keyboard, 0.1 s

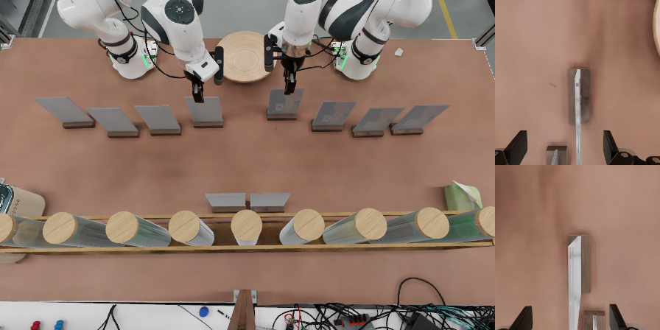R -169 816 587, -2 100 5, 4 5 -100, 75. L 142 808 615, -1 100 0, 1 0 100, 76. Camera 1046, 0 94 35, 100 0 0

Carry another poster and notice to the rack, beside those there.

L> x1
